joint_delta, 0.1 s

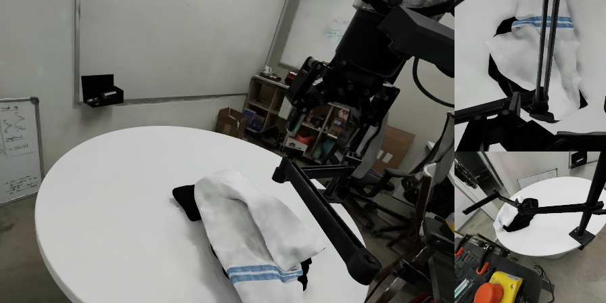R joints -1 -5 13 -150 -13 151 66, 446 84 309, 12 -9 -99, 68 73 1, 88. Camera 383 453 408, 44 -80 -41, -78 -56 27

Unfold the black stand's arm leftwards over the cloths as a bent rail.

R513434499492534438459499
